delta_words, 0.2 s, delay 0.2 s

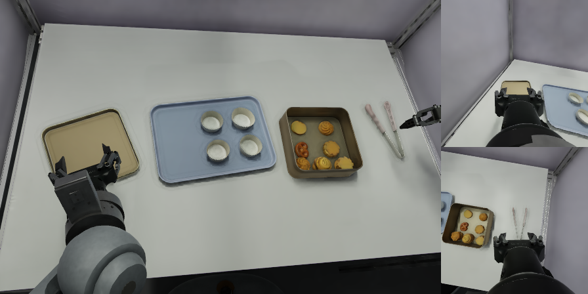R 596 606 382, -5 98 21, 96 -1 26, 76. L -183 581 241, -34 57 75, 91 -1 42, 74. Camera 718, 14 90 42, 99 -15 0

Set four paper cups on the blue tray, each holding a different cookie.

R right 10 down 27 away 25 tipaway 2 cw 1 tipleft 1 close 2 L right 0 tipaway 0 open 1
